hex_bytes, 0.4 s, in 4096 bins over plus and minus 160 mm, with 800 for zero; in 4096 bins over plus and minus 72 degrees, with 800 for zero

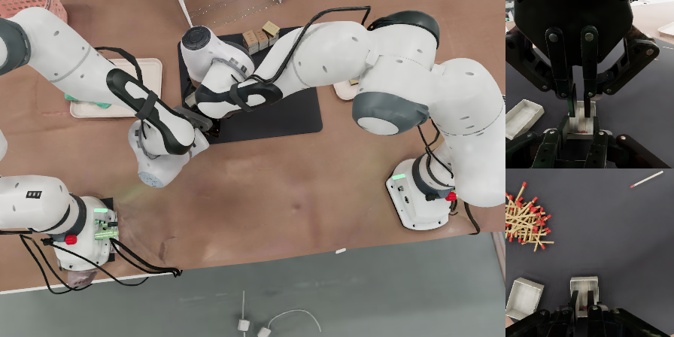R -139 1006 476, 0 100 0, 89 0 -45, 15. L -147 1023 456, 38 50 78, 90 0 -44, 32. Camera 1040, -1 97 25, 100 1 0

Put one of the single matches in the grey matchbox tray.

97B87C69A7F6803941DE0800800800800800800A28
